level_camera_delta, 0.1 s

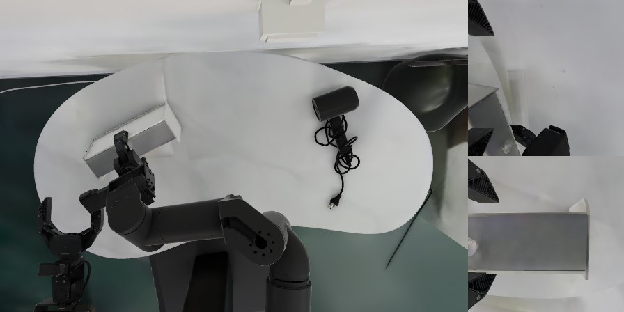R -286 1053 -148, -22 94 28, -41 -35 84, 81. L -414 959 -248, 0 25 97, 100 4 -1, 108. Camera 1166, -1 99 -17, 100 1 0

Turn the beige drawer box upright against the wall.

R501508495498500499459
